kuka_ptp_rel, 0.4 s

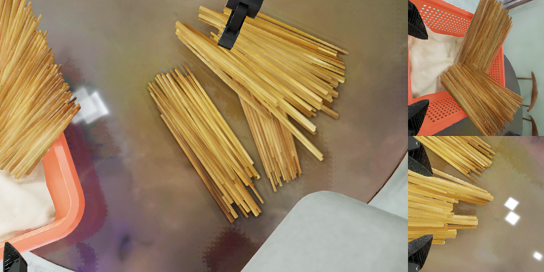R joints 88 -139 -81 -78 -90 68 6, 507 -235 104, 8 16 -98, 60 -79 -8, 92. L joints 20 11 30 -155 -14 75 -56, 373 345 203, 79 -20 -59, -26 -97 -2, 92. Camera 192 33 989, 17 -11 -98, -54 -84 0

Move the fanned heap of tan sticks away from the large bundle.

R: PTP_REL {A1 4.34, A2 -4.01, A3 1.27, A4 5.10, A5 2.64, A6 -4.83, A7 1.20}
